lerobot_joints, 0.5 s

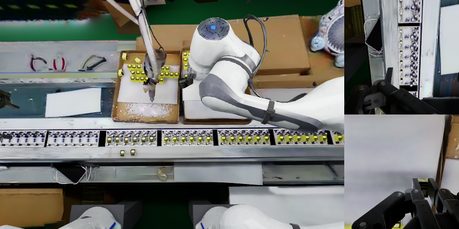R joints -72 68 87 -130 -74 107 53, 499 -136 72, 0 1 -100, -3 100 1, 17. L joints -23 -39 51 -148 33 118 94, 338 433 201, 0 0 -100, 100 0 0, 88. Camera 191 -54 762, 29 1 -96, 0 -100 -1
{"right_j1.pos": -71.6, "right_j2.pos": 67.7, "right_j3.pos": 87.5, "right_j4.pos": -129.9, "right_j5.pos": -73.6, "right_j6.pos": 106.8, "right_j7.pos": 53.3, "right_grip.pos": 19, "left_j1.pos": -23.0, "left_j2.pos": -38.6, "left_j3.pos": 51.0, "left_j4.pos": -148.2, "left_j5.pos": 32.7, "left_j6.pos": 117.7, "left_j7.pos": 93.8, "left_grip.pos": 100}

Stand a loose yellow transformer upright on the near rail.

{"right_j1.pos": -73.0, "right_j2.pos": 66.4, "right_j3.pos": 90.8, "right_j4.pos": -139.4, "right_j5.pos": -73.6, "right_j6.pos": 107.7, "right_j7.pos": 62.2, "right_grip.pos": 0, "left_j1.pos": -23.0, "left_j2.pos": -38.6, "left_j3.pos": 51.0, "left_j4.pos": -148.2, "left_j5.pos": 32.7, "left_j6.pos": 117.7, "left_j7.pos": 93.8, "left_grip.pos": 100}
